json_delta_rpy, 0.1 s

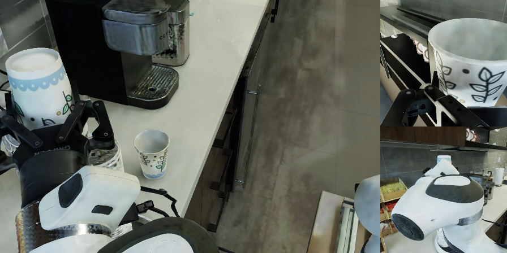R 541 252 474, 69 -69 21, 71 71 2, 74. Camera 206 526 763, 32 -68 -66, -91 -42 0

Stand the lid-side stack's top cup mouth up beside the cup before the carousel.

{"arm": {"position": {"x": -1.5, "y": -0.9, "z": 0.1}, "rotation": {"roll": 0.8, "pitch": 0.4, "yaw": 0.3}}}
